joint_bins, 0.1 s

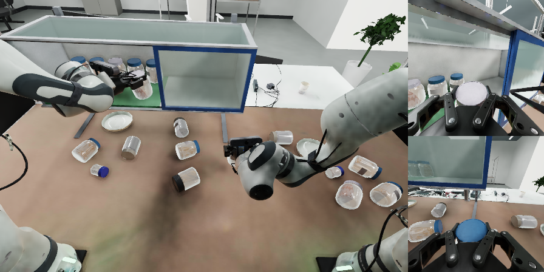R joints 26 15 30 -137 -115 122 142, 463 -128 178, 92 4 -38, 8 -99 7, 70. L joints -36 -5 21 -132 -151 145 157, 649 324 400, 86 -51 -9, -51 -86 3, 73. Camera -144 34 822, 71 -1 -71, 2 -100 3

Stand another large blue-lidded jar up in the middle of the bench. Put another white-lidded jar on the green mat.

131 133 128 129 123 121 133 173 128 137 127 141 125 140 128 179
